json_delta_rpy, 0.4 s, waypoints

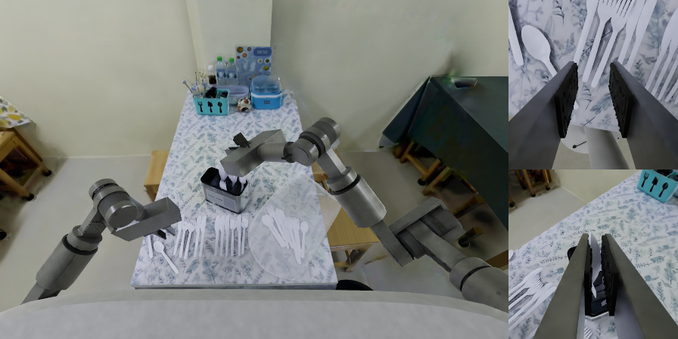R 596 76 335, 59 56 -59, 70 -71 3, 6. L 424 285 125, 16 -15 -98, 32 -93 19, 24. Base. Head 0 49. Camera 61 2 868, 66 0 -75, 0 -100 0

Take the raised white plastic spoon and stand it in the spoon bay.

{"right": {"position": {"x": 3.5, "y": -0.9, "z": -42.6}, "grip": 0.03}, "left": {"position": {"x": -34.8, "y": 28.6, "z": -54.9}, "rotation": {"roll": 8.2, "pitch": 9.3, "yaw": 23.4}, "grip": 0.26}, "head": {"pan": 0.0, "tilt": -0.1}}
